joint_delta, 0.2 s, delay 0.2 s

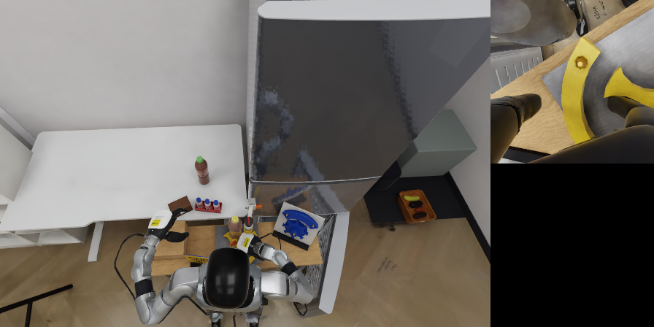R joints 4 -40 31 -19 -80 -31 34, 191 -89 -38, -10 -24 -97, 41 87 -26, 72, tips -18 80 195, -20 167 201, -18 100 111, -38 101 108, -57 105 101. L joints 33 37 31 -13 13 -27 -28, 262 216 147, 28 -69 -67, 95 13 27, 85, tips 10 74 198, 10 174 200, 12 102 112, 31 108 109, 50 113 101. Camera -126 -32 1278, 53 0 -85, 4 -100 2

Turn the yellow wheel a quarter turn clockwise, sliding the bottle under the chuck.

R517512519482489505516507t500500500i500500500m500500500l500500500 L500500500500500500500507t500501500i500499500l500500500
